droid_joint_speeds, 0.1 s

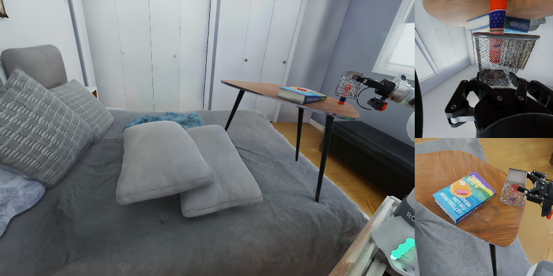R joints -78 56 3 -65 90 71 -116, 586 441 141, -50 84 22, -85 -52 3, 80. Camera -651 74 271, 57 69 -45, 79 -60 8

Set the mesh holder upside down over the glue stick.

[0.01, 0.09, 0.00, 0.05, -0.01, 0.00, -0.09, 0.54]
